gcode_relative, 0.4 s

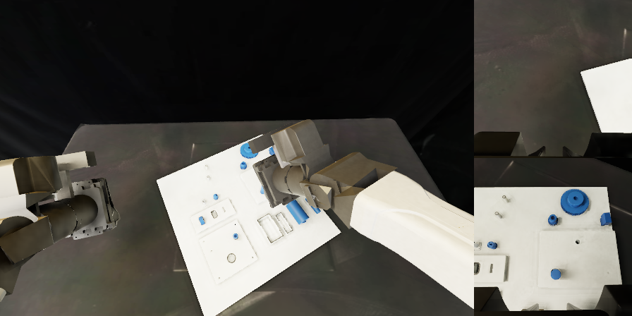R 370 -73 96, 51 25 -83, 43 -90 -1, 34. L 329 300 113, 57 9 -82, 15 -99 0, 21. Camera 173 26 553, 56 -3 -83, -7 -100 -1

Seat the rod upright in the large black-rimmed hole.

T1 G91 G1 X-0.3 Y0.4 Z0.3 A0.0 B0.0 C0.0 S33.5
T2 G91 G1 X0.0 Y0.0 Z0.0 A0.0 B0.0 C0.0 S21.9
